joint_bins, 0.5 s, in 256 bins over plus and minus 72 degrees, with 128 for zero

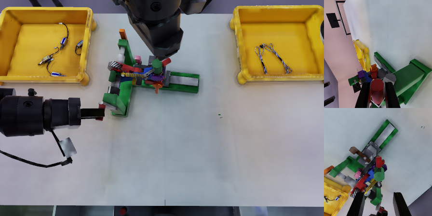R joints -104 -30 65 -77 -82 94 37, 386 18 262, 0 -1 -100, -83 -56 0, 40. L joints -11 66 -23 -103 129 45 -71, 263 167 147, 16 -87 -47, 7 48 -87, 18. Camera 143 3 602, 29 0 -96, 1 -100 0

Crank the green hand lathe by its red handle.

128 128 128 128 128 128 128 229 129 128 128 129 129 128 128 0
